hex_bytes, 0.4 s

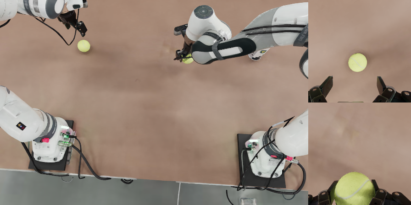R 188 974 565, 0 100 2, 93 -1 36, 66. L -386 914 678, -1 100 0, 88 1 -47, 85. Camera 1071, 1 95 31, 100 -1 0

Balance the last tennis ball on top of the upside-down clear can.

7BD9B768780480196BB17800800800800800800000
